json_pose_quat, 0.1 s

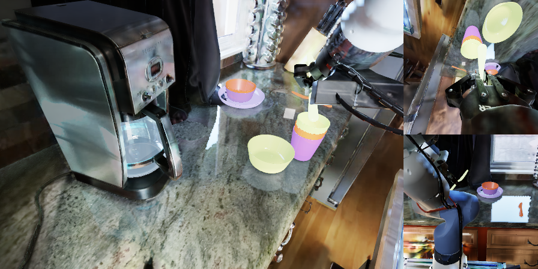R 376 16 200, 34 -56 -76, 85 53 -1, 17. Camera 257 546 422, 53 -60 -60, -75 -66 1
{"arm": {"position": [0.376, 0.016, 0.200], "rotation": [0.304, 0.453, 0.821, -0.171], "gripper": 0.017}}

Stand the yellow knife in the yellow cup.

{"arm": {"position": [0.360, -0.012, 0.209], "rotation": [0.375, 0.500, 0.737, -0.256], "gripper": 0.007}}
